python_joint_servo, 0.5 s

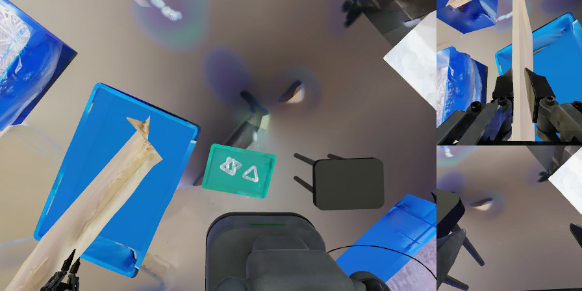R joints -126 39 109 92 42 -22 -75, 295 -584 542, 73 38 -57, 46 -89 0, 101. L joints 10 61 31 -81 -73 -18 81, 170 643 795, 73 -14 -67, -57 -66 -49, 12. Camera 548 275 1615, -10 -3 -99, 0 -100 3
right.servo_j([-2.205, 0.685, 1.906, 1.603, 0.727, -0.390, -1.301])
right.gripper.move(0.101)
left.servo_j([0.183, 1.060, 0.541, -1.417, -1.269, -0.306, 1.414])
left.gripper.move(0.012)

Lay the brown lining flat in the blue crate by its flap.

left.servo_j([0.181, 1.081, 0.664, -1.539, -1.225, -0.370, 1.262])
left.gripper.move(0.000)
